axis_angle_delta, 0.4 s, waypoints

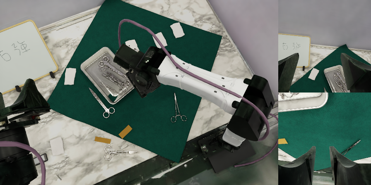R 292 -93 97, 11 6 -99, 19 -98 -4, 30. L 358 222 372, 99 -8 12, -10 -97 24, 88. Camera 155 -2 774, 21 -9 -97, -40 -91 0

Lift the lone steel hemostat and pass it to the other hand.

right position: -9.9 -9.0 -2.7; rotation: -0.09 0.26 -0.96 28.4; gripper: 3.5
